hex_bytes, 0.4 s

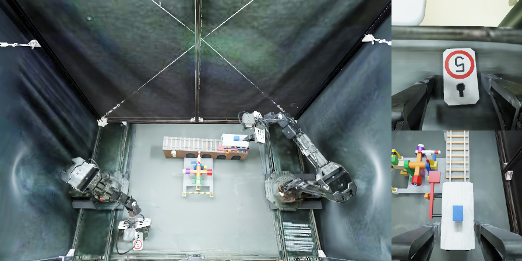R 233 960 445, -57 82 1, 2 0 100, 43. L -282 1216 -6, 6 71 -70, -100 0 -9, 61. Camera 1228, 0 90 44, 100 0 0

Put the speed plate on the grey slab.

8048067FE8008008004C2800800800800800800062
